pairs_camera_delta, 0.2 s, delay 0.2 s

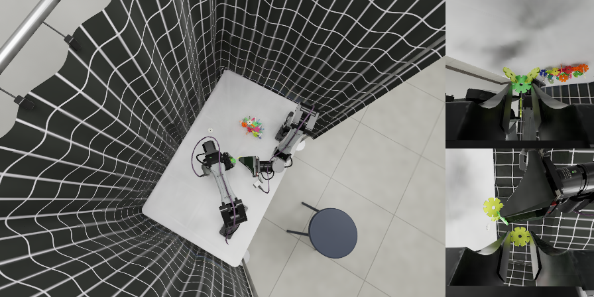R 96 62 1245, -100 4 7, -8 -21 -98, 30. L 47 69 1268, 32 11 94, -39 -89 23, 30. Camera 1385, 1 -21 -98

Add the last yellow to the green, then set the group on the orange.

R: position x=-3 y=+4 z=+5 rotation rx=-0.1 ry=+0.3 rz=-0.5 grip=-30 | L: position x=+0 y=+2 z=+1 rotation rx=-0.3 ry=+0.1 rz=+0.0 grip=-30
